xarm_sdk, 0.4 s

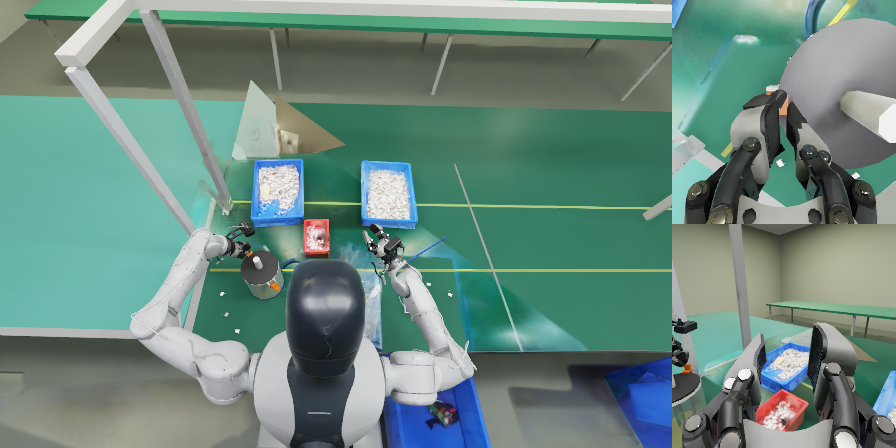R 515 -158 428, 68 61 40, 67 -74 0, 38. L 513 347 221, 34 -37 -87, -74 -67 0, 0. Camera -108 -20 1408, 55 -1 -84, 2 -100 2
right.set_servo_cartesian([515.1, -157.9, 427.6, 0.4, -66.2, -138.2])
right.set_gripper_position(270)
left.set_servo_cartesian([513.1, 347.0, 221.3, -179.7, -30.0, -47.8])
left.set_gripper_position(0)

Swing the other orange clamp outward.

right.set_servo_cartesian([515.1, -157.9, 427.6, 0.5, -66.2, -138.4])
right.set_gripper_position(266)
left.set_servo_cartesian([520.0, 353.3, 205.2, -180.0, -29.9, -47.6])
